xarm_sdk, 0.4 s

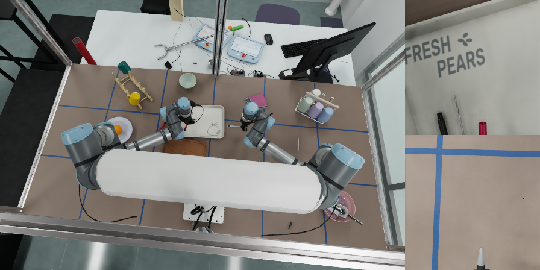R 516 -236 93, 3 0 -100, -100 -4 -3, 10. L 525 168 58, 0 0 -100, -23 -97 0, 9. Camera -146 8 1650, 35 2 -94, 8 -100 1
right.set_servo_cartesian([515.7, -236.3, 93.0, -178.1, 0.0, -87.6])
right.set_gripper_position(94)
left.set_servo_cartesian([525.1, 168.0, 58.0, 179.9, 0.1, -13.3])
left.set_gripper_position(88)

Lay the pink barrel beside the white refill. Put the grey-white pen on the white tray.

right.set_servo_cartesian([523.6, -215.8, 94.4, -178.1, 0.0, -86.2])
right.set_gripper_position(2)
left.set_servo_cartesian([544.0, 164.7, 48.8, 179.9, 0.2, -5.4])
left.set_gripper_position(0)
